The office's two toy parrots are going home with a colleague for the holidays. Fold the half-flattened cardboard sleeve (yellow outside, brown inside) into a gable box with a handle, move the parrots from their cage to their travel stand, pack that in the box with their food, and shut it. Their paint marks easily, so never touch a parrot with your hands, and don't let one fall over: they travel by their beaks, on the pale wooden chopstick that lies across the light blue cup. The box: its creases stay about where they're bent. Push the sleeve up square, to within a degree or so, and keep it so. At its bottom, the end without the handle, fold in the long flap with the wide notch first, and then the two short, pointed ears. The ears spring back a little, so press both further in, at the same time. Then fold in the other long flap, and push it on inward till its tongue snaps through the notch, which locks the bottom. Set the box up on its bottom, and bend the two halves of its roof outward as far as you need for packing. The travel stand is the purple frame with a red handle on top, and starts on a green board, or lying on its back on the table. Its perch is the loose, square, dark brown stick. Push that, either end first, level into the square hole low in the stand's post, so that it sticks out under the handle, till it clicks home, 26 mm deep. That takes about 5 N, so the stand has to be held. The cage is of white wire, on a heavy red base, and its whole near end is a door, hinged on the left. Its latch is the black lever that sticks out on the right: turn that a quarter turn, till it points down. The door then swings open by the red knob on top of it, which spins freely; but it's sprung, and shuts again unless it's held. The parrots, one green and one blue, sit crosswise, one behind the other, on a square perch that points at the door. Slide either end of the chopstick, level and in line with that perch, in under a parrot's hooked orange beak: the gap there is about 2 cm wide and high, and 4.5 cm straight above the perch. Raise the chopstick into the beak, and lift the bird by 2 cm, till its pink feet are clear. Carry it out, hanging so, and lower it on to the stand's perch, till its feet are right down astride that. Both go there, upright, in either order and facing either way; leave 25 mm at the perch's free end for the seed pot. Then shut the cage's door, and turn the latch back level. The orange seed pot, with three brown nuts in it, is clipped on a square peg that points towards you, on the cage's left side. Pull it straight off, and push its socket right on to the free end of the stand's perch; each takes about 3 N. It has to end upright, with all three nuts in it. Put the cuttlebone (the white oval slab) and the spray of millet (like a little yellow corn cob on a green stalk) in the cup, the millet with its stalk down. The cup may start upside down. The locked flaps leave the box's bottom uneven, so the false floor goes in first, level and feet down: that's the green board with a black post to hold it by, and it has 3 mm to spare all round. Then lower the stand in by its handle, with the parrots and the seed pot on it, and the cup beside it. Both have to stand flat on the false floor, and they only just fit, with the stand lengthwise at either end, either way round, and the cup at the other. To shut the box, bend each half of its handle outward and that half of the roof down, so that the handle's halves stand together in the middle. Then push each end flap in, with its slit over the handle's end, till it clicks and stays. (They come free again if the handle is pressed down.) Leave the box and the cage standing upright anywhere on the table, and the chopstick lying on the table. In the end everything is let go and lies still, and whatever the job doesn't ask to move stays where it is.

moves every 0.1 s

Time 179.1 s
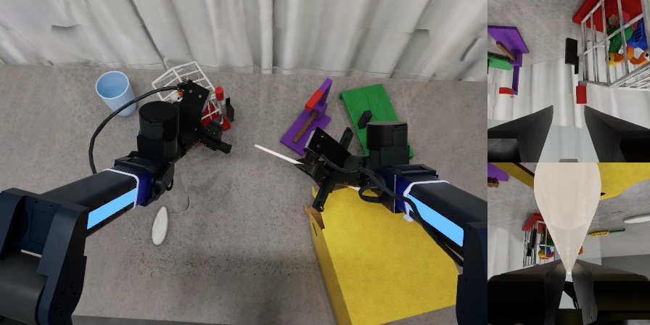C567 R521678323427558535457500410005 L480673351544549575414499551038

R506498507501507500496 L500504517501493499500
R506498506501506501496 L499503514501494499500
R504497505501505501496 L499504511501495499500
R504497505501504500496 L500503510501496499500
R503497505502504500496 L500502510501496499500
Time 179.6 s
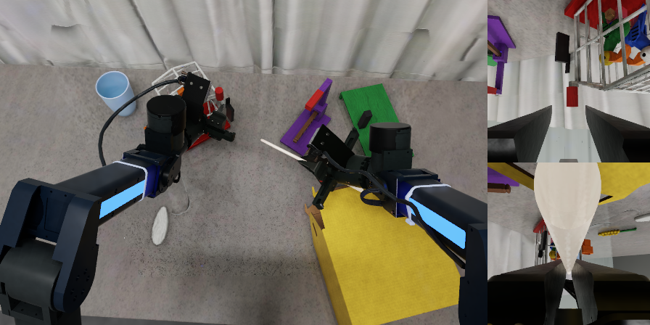C567 R524678325430558541449499414005 L479674357538547580410500543041

R503497504502504500496 L501502509501496499500
R504497505501504500496 L500503509501496499500
R503497505501503500496 L500503507
R502497503 L500502504
R501497503 L500501502
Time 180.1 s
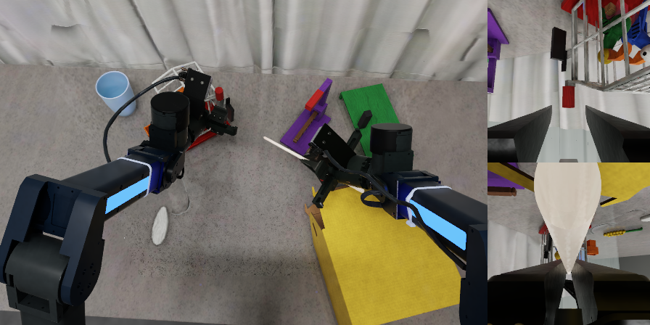C567 R525679326431559543447499415005 L479675360536546581408500540041

R501497503 L500502502
R501497502 L500502501
R500497502 L500502501
R500497502 L500503501
R500497502 L500503501
R500497502 L500503501
R500497502 L500502501
R500497502 L500502501
R500497502
R500498501
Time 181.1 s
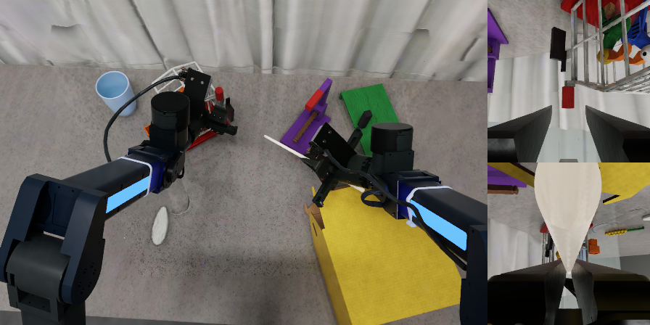C567 R525678326432558544446500416005 L479675360535546581408500540041

hold
hold
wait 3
L502504505
L504506510
L505507510
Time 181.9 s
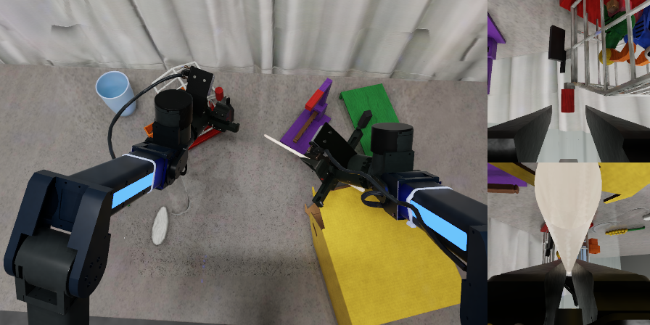C567 R525678326432558544446500416005 L480676362535546582408500540041

L504506508
L502505505
L502505505
L502505505
L502506505
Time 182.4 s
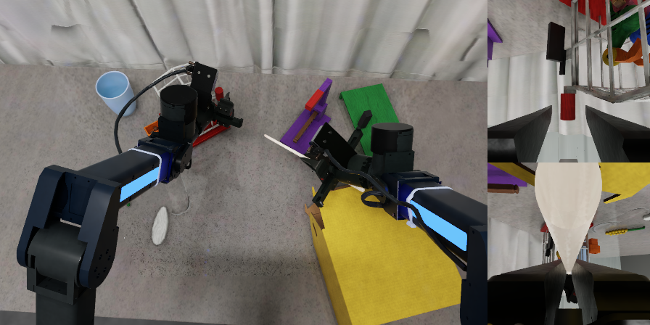C567 R525678326432558544446500416005 L482678366535545582408500540041

L502506505
L501505503
L501503501
L500503500
L500502499
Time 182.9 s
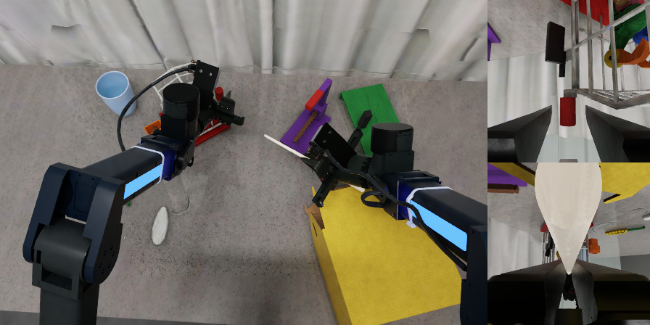C567 R525678326432558544446500416005 L483679368535545582408500540041

L499502499
L500502499
L500502499
L500502499
L499502499
L499502499
L499502499
L499502499
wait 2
L499501500499500500469
L500501500500500500469
L500500500500500500480
L500499501500500500493
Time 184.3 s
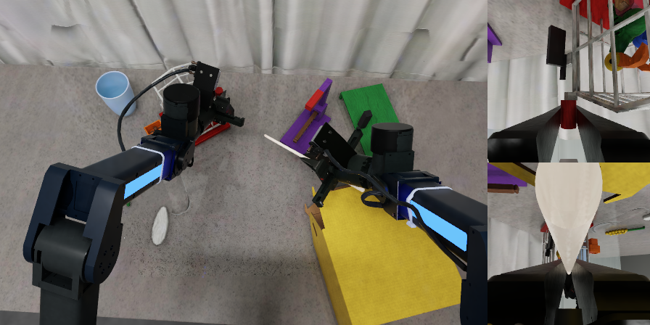C567 R525678326432558544446500416005 L483679367535547581408500540018

L500499501500500500493
L500499501500500500493
hold
hold
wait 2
L503499493501502500490
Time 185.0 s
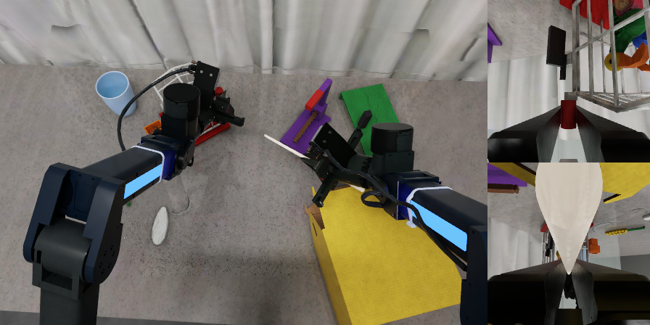C567 R525678326432558544446500416005 L483679367535547581408500540018

L506499486501505500490
L508500477500509500490
L508500471500512501490
L506500465500514501490
L503500463500514501490
